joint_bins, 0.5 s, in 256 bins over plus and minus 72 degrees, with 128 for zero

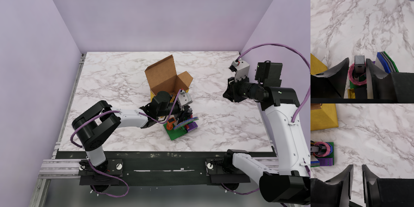R joints -5 61 66 -52 -22 -21, 271 -274 247, 65 31 -69, 43 -90 0, 18. L joints -54 103 50 39 22 5, 247 -126 138, 24 -95 -21, -97 -25 1, 30. Camera -107 49 848, 48 -1 -88, -1 -100 0

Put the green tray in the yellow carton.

128 128 128 128 128 128 49 128 128 128 128 128 128 89
